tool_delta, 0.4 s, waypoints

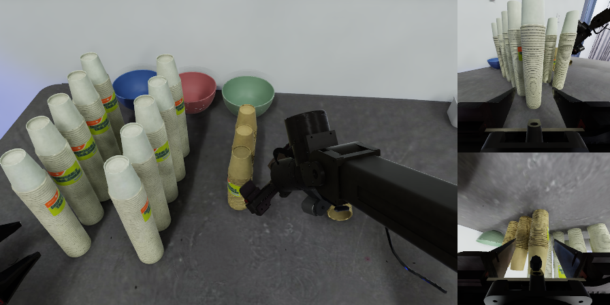R 59 498 396, -43 75 50, -69 9 -72, 76. L -352 505 261, 70 11 71, 71 0 -70, 76. Camera 607, 0 73 68, 100 0 0

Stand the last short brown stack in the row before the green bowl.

R521471487486516446499 L500500500500500500501
